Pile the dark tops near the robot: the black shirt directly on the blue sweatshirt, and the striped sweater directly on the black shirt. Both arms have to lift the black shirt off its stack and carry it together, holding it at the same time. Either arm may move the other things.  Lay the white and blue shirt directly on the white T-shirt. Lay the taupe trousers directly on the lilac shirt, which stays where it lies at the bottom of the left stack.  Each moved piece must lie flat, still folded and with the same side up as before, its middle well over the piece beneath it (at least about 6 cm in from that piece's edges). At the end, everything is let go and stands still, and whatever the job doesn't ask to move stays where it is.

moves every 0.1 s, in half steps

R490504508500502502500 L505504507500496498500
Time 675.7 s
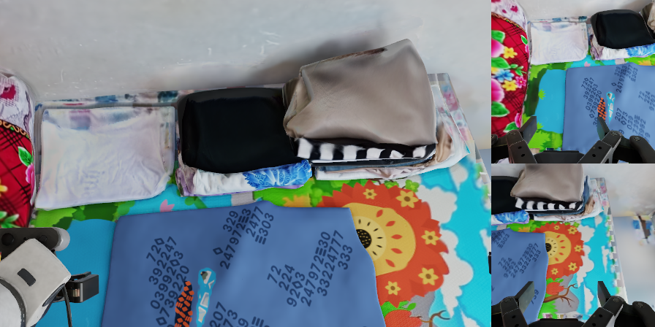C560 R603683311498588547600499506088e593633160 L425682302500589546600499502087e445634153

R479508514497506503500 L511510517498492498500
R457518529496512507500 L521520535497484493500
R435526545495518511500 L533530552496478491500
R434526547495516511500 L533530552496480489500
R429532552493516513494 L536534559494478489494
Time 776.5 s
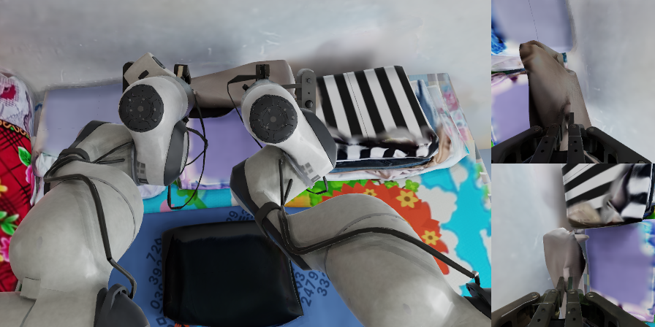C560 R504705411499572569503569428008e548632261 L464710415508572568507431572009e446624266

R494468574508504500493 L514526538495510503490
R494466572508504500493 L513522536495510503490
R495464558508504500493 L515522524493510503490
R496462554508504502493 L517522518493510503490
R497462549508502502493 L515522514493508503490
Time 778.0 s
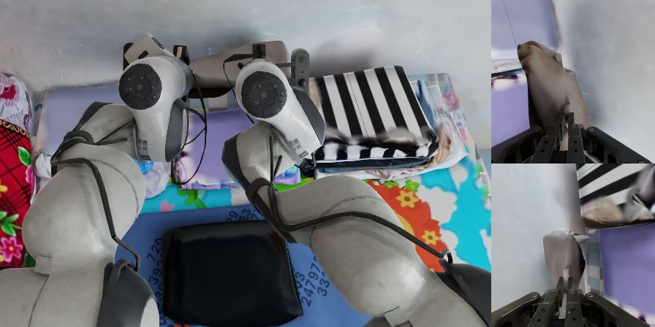C560 R503704425501570571502571430008e547642270 L463710428509570570507429570009e445632274

R500464520 L519524488491508504490
R500466518 L519524488493508503490
R501478515504502501495 L518516492496506501490
R502506500 L510494502
R498526491 L501480506
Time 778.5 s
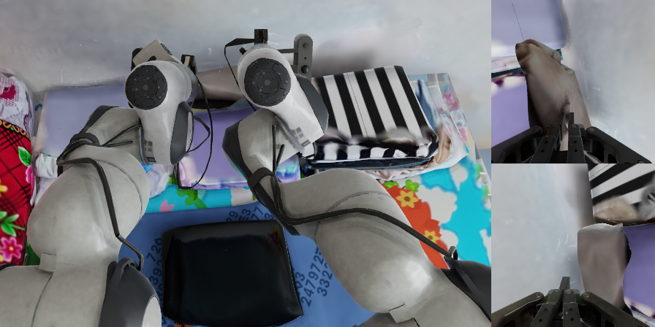C560 R504697428500567574501574433000e548643271 L466716426511575566512433574009e445633275

R496528489 L494474507505498497490
R496520489 L494476507
R498508491 L495482503
R502498492 L494488499
R505492495 L495494497
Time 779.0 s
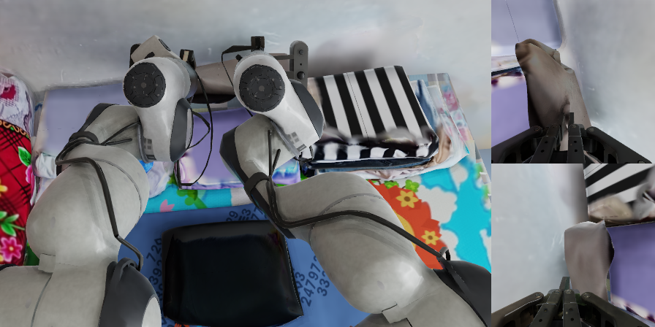C560 R503701428501568573502573432000e547644272 L466713427511573568511432572009e445633275

R507492495 L497498495
R505494495 L499502494
R503496495 L501504494
R501498494 L501504494
R501498494 L501504494
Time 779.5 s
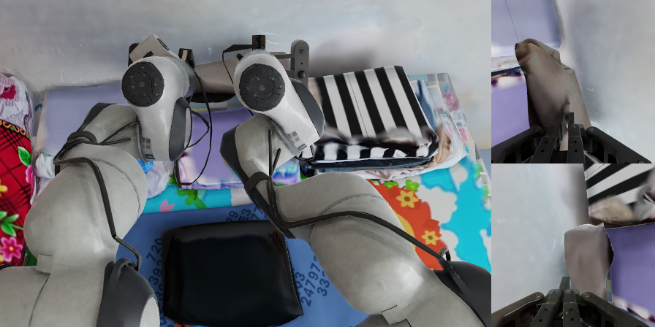C560 R503700428501568573501573432000e547644271 L466713427511573568511431572009e445633275

R501498494 L499504494
R503500495 L499502496
R503500495
R501502496
R501504496
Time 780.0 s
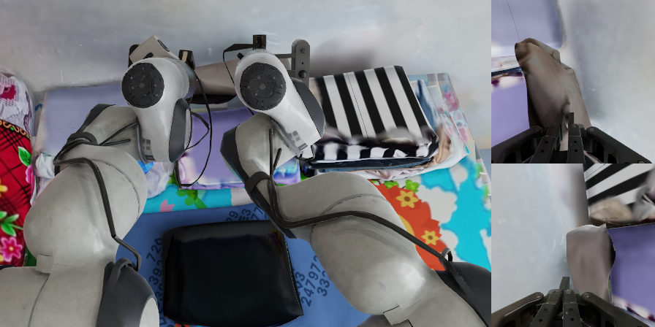C560 R503700427501568573501573432000e547643271 L465713427511573567511432572009e445633274

hold
hold
hold
hold
hold
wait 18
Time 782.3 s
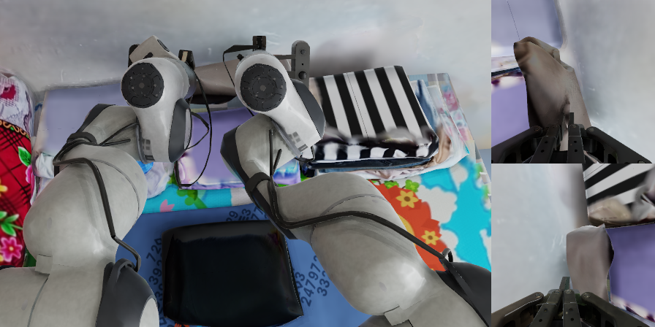C560 R503700427501569573501573431000e547643271 L465713426511573567511432572009e445632274

hold
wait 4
R508496493500500500514 L500502500496500501490
R515492487 L500504500492500500490
R534484468500500500512 L500508500480500500490
R550476452 L501508504471500500490
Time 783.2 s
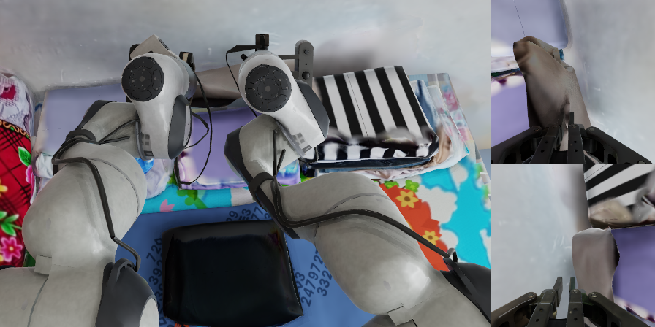C560 R505699426500568573501573432014e548641270 L465715425511578562512437577009e445633274

R561476429492498498512 L500512508467498499490
R568480413486496499512 L503516515468498497490
R559486419486496499511 L504520521476498497490
R558494414482494500513 L504532521480496496490
R557504410477492501513 L504540517482496496490
